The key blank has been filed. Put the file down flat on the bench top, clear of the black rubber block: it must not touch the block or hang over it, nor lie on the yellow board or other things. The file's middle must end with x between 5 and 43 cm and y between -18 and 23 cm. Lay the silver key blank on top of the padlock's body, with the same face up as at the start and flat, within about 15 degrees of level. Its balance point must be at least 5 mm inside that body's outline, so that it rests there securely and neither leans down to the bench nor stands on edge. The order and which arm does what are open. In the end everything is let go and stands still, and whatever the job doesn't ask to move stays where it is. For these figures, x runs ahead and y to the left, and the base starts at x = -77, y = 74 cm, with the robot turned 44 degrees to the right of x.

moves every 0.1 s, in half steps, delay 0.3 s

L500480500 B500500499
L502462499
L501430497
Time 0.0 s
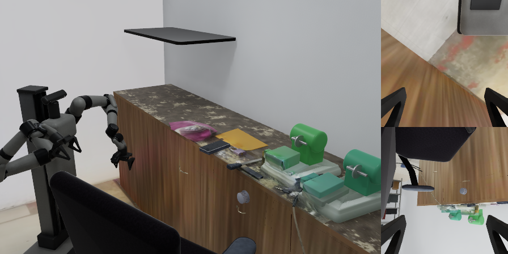C519 R361680658575561474533500594089e265698652 L398749761498600501405498532089e366660829

L504408499
L506398500e461424498
L503402501e458424495
L511420501
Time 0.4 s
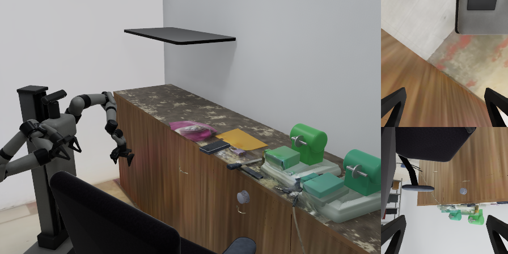C519 R361680658575561474533500594089e265698652 L397740761497600501405497532089e364655830

L513440500
L502474499
L499492498
hold
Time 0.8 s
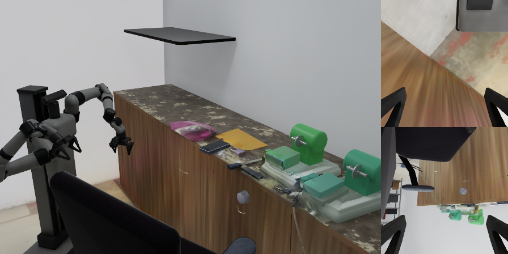C519 R361680658575561474533500594089e265698652 L398722762498600501405498531089e357643830

hold
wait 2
R500486500e500486500 L499484498e500486500
R500472500e500472500 L499470498e500472500
R501466502e501466502 L504462501e504462501
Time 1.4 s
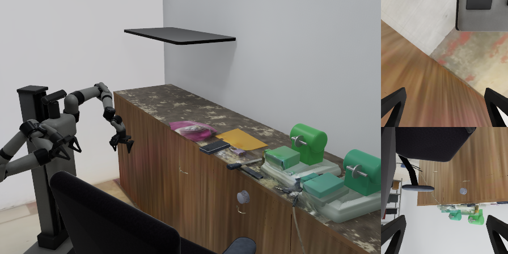C519 R361680658575561474533500594089e265698652 L398721762499600501405498531089e356642830

R501460502e501460504 L503460503e506456500
R501460502e502460506 L505460503e509454501
R500458500e500458506 L506458504e511452501
R500452500e499456504 L503458503e509452501
